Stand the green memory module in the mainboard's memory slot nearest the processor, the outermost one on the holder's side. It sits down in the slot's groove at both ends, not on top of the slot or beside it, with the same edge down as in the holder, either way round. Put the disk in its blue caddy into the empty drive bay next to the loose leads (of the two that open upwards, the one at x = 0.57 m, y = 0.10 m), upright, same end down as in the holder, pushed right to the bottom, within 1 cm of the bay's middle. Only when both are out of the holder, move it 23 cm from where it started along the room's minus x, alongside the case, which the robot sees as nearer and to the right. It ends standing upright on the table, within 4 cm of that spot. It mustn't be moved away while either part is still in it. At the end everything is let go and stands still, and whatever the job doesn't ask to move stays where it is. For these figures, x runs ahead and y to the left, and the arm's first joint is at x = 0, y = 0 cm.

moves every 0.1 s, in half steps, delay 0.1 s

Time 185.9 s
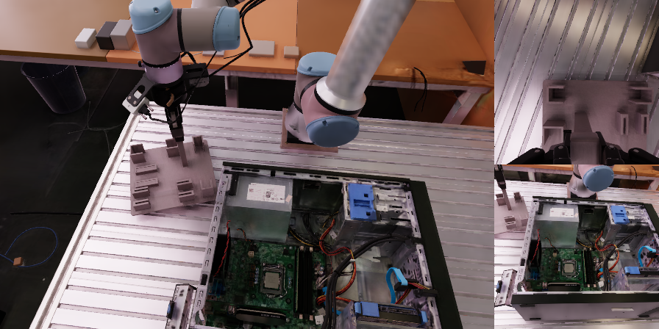C552 R456655398499600500524500403031

R509498616
R509498616
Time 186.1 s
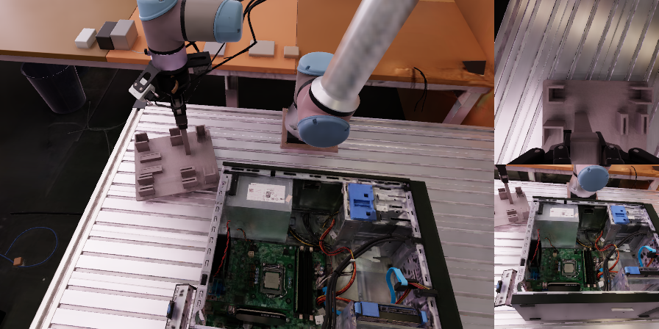C552 R457655408499600500524500403031

R509500616
R509504602
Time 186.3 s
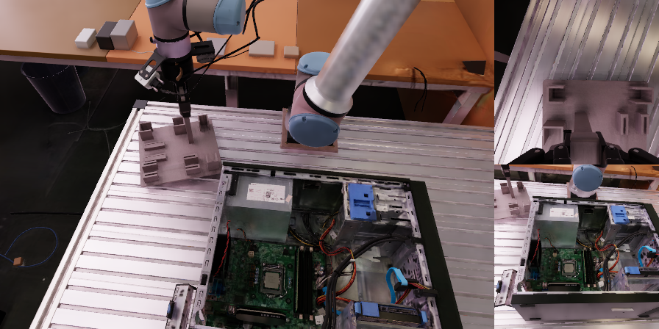C552 R457655419499600500524500403031

R509508588
R506522552
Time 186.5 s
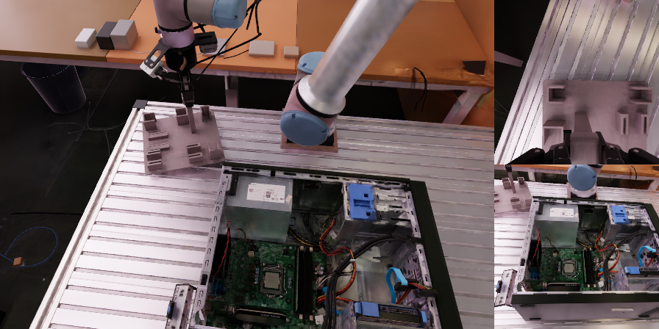C552 R458656425499600500524500403031

R500532528
R499530504
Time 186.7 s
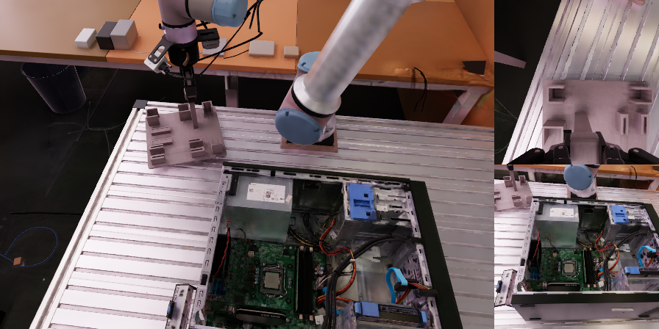C552 R459658430499600500524500403031

R498520502
R500508500
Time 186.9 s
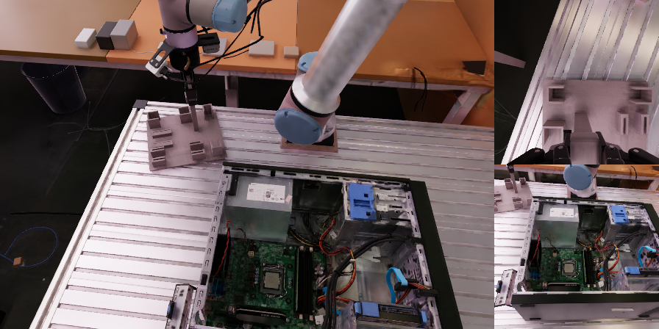C552 R458661431499600500524500403031

R500504500
hold
